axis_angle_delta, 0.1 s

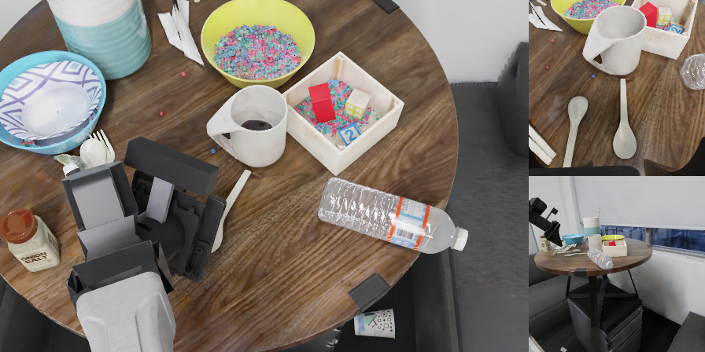R 444 64 78, 66 -34 -68, -47 -88 -1, 56. Camera 147 -11 761, 48 -4 -87, -7 -100 0

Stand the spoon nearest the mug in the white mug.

position: -0.2 -0.4 -1.7; rotation: -0.18 0.19 -0.96 2.1; gripper: 5.5
